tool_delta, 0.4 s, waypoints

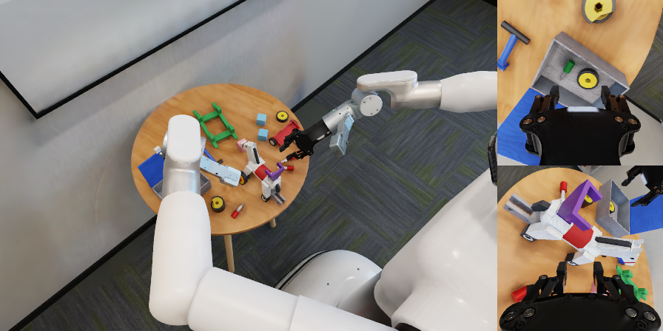R 118 816 521, -78 55 -29, -62 -68 39, 28. L -176 832 431, -15 98 16, -20 13 -97, 56. Camera 932, 0 86 50, 100 0 0

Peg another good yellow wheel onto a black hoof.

R493470484493477567499 L490512553489482513501
